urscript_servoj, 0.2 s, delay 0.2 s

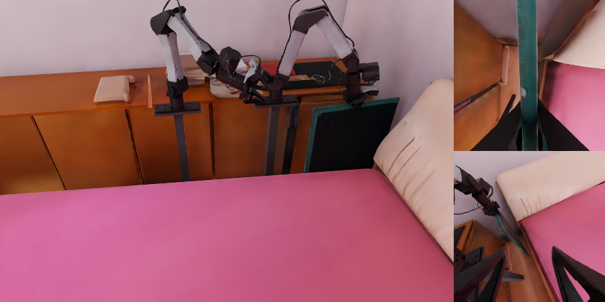R joints 45 82 43 14 -24 2, 248 112 373, 29 87 -39, 89 -40 -21, 70. L joints 64 104 57 -28 -7 -31, 140 563 205, 2 29 -96, 99 10 5, 13. Camera 1296 -175 926, -79 10 -61, 14 99 -1
servoj([0.7783, 1.4334, 0.7482, 0.2379, -0.4261, 0.0360]) # right
rq_move(72) # right
servoj([1.1187, 1.8117, 1.0002, -0.4828, -0.1156, -0.5458]) # left
rq_move(221) # left

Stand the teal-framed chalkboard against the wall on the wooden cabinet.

servoj([0.8977, 1.6540, 0.7018, 0.7390, -0.4756, 0.0526]) # right
servoj([1.0938, 1.6862, 1.2858, -0.9138, -0.1607, -0.5191]) # left
rq_move(255) # left
